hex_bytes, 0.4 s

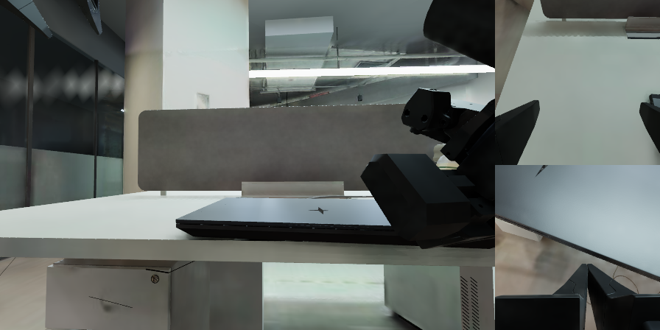R 173 61 254, -16 68 72, 97 -1 23, 0. L -290 -243 426, 8 63 77, 100 -1 -9, 86. Camera 77, 0 -4 100, 100 1 0

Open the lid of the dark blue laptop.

82081882D7D47FD831FFF800800800800800800000
